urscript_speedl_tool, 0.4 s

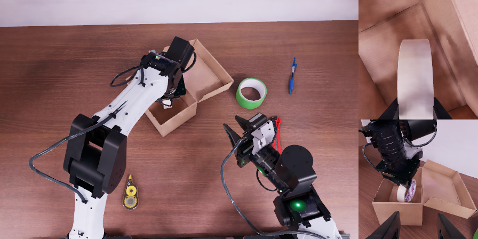R 120 671 247, -58 19 80, 81 1 59, 35. L -51 804 400, -7 96 28, 98 1 20, 25. Camera 902, -1 93 36, 100 1 0

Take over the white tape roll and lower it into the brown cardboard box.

speedl(in_tool([0.000, 0.000, 0.000, 0.00, 0.00, 0.00]), a=5) # right
rq_move(159) # right
speedl(in_tool([0.001, 0.000, 0.000, 0.00, -0.01, 0.00]), a=5) # left
rq_move(255) # left
